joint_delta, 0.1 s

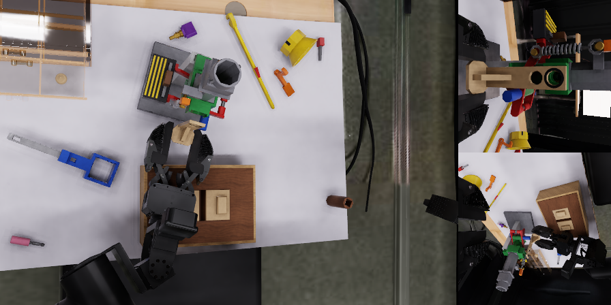R joints 60 -61 -90 -135 -23 -52 73, 237 -248 400, 33 61 -72, 13 73 67, 13. L joints 11 43 -50 -134 22 9 46, 359 47 120, 94 -24 -24, -25 -97 1, 40. Camera 292 202 876, 4 -30 -95, -1 -95 30

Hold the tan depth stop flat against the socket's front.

R500500500500500500500501 L498497502501502502502460
